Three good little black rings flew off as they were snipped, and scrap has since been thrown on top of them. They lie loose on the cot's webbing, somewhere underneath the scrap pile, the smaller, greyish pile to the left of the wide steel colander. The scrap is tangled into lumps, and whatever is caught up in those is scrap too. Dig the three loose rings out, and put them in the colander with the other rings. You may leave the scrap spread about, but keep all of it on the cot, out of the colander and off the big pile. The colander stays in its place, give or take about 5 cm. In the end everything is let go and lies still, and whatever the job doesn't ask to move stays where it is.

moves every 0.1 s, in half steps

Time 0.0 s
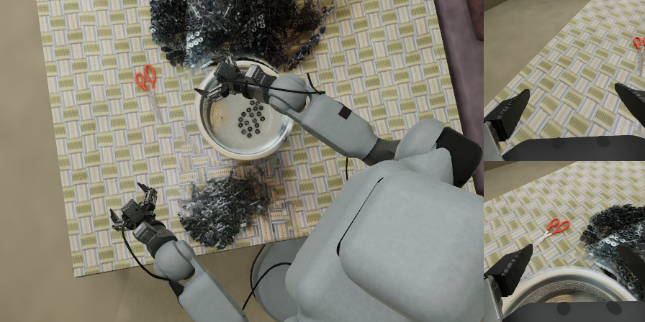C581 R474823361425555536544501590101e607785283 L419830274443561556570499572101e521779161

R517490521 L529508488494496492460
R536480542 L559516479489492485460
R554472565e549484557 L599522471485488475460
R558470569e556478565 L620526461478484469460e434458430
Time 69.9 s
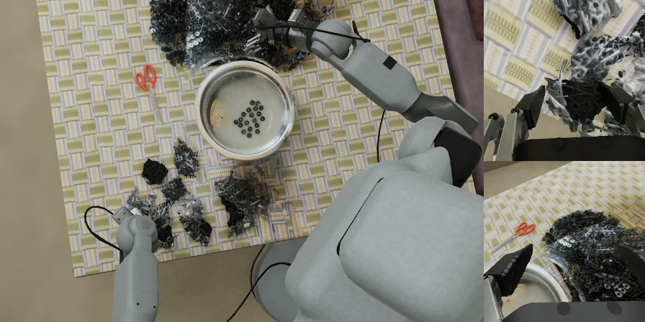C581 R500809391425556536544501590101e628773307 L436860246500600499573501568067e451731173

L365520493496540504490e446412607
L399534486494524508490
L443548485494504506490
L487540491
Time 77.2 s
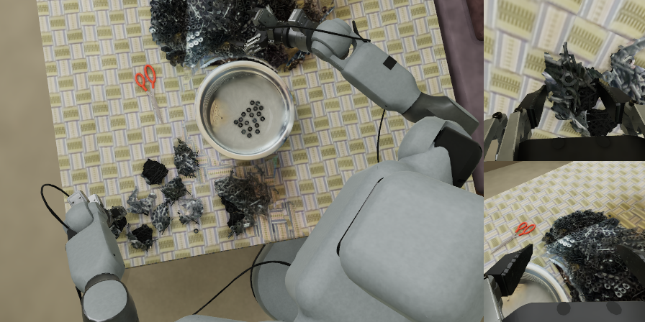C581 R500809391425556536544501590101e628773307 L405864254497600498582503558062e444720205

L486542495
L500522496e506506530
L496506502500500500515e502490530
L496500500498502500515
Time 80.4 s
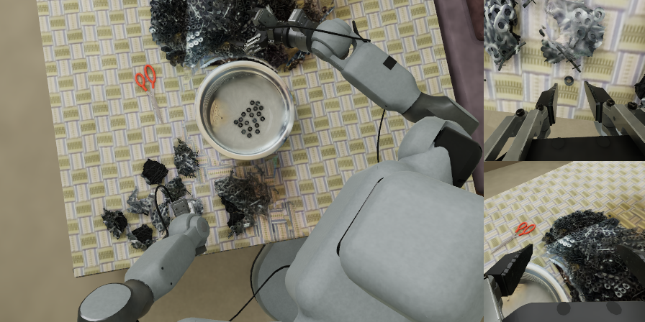C581 R500809391425556536544501590101e628773307 L468863247497600498594503535034e443712203

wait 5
L500512500
L498526498
L500530498
L500528500
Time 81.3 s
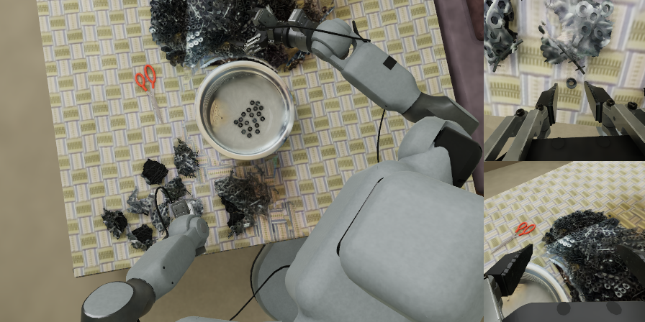C581 R500809391425556536544501590101e628773307 L468868246497600498594503535034e443715204

L500518500
L500512500
L500506502502500500467
L502504502500500500467
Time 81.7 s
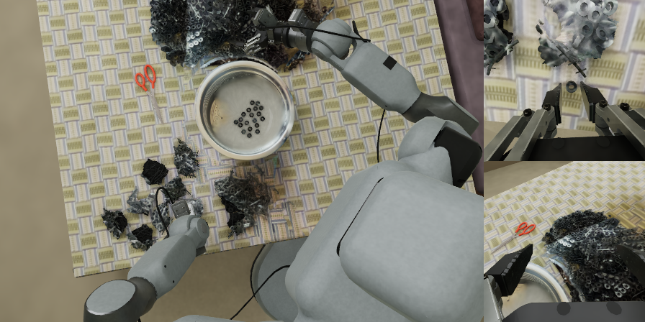C581 R500809391425556536544501590101e628773307 L468870247497600499594503535019e443717204

L500502500500500500478
L500502498500500500487
L502502500500500500487
L502502500500500500487
L500468500504504500490
L500436500508508500490
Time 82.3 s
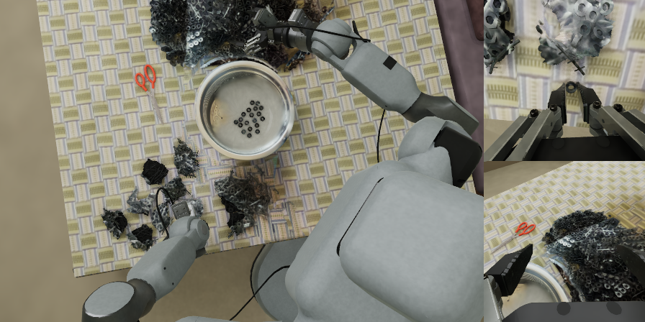C581 R500809391425556536544501590101e628773307 L467866246497600501594502533014e443714202

L503394514514512501490
L511372525518514503490
L526384565520516503490e495442450
L537406594520516501490e499472482
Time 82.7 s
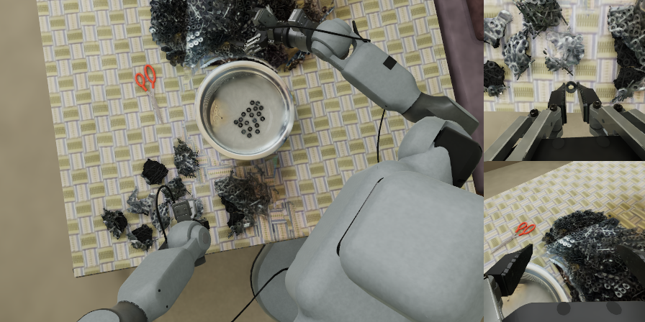C581 R500809391425556536544501590101e628773307 L470845254496599512597501524014e441702195

L547444628520514499490
L546474638516514501490
L548492642514514503490
L544496640514512503490e512550575
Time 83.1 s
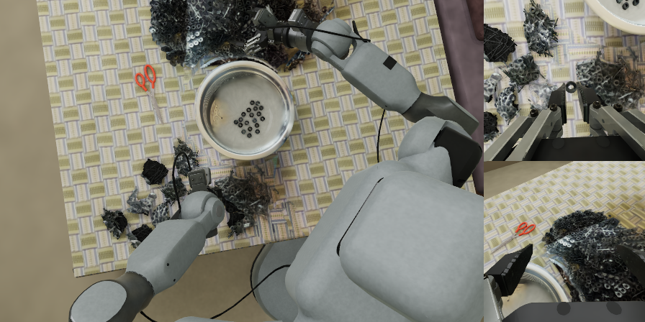C581 R500809391425556536544501590101e628773307 L479840281497597523599500514014e442705208

L546498640514510501490e516554569
L546498638514510501490
L544498640514512501490
L542498640514512501490
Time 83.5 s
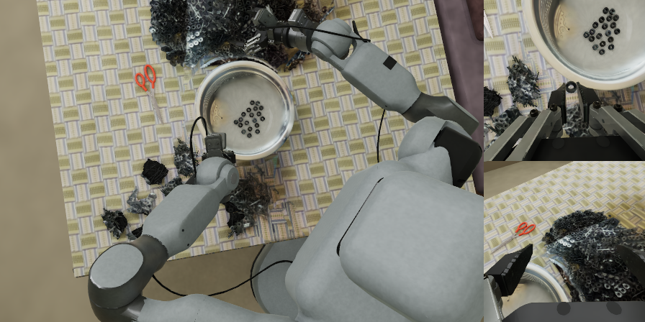C581 R500809391425556536544501590101e628773307 L488840308498594533600500506014e447714223

L538512636514510503490e538562564
L537524632516510503490e543576556
L527562599508504500490
L512590575
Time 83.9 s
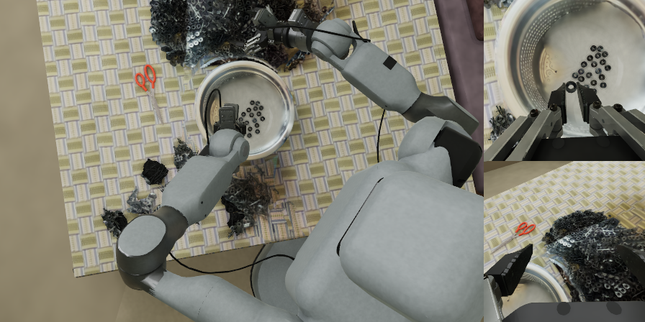C581 R500809391425556536544501590101e628773307 L496848332500591541600500500014e456727235

L497610554e562594533
L494616542e567602518
L496600528
L497578526
